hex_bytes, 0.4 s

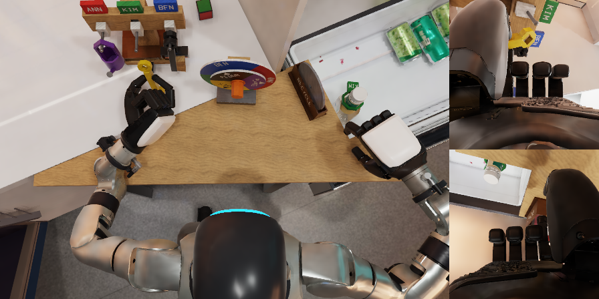R 283 800 165, -57 81 16, -48 -49 73, 36, tips -65 74 187, -70 128 192, -56 85 122, -74 95 116, -93 101 109. L -163 766 300, 5 -3 100, -96 29 6, 14, tips -24 -78 193, -25 -114 197, -29 -83 134, -49 -87 131, -70 -93 128. Camera 878, 0 98 18, 100 0 0

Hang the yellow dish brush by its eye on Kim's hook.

800800800800800800A2B8008008008008008008008008008008008008008008007A684F82E84E7A97DDFFF800800800800800800800800800800800800800800800
